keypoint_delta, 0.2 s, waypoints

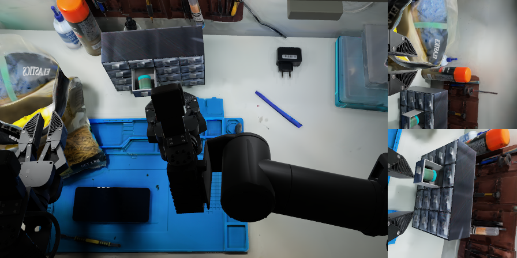R -64 733 294, -18 62 76, 98 1 22, 53. L -283 663 230, -8 38 92, 100 0 8, 24. Camera 867, -3 95 30, 100 3 0

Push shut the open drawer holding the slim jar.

R578486486501548443507548453 L569549520507502500497502500
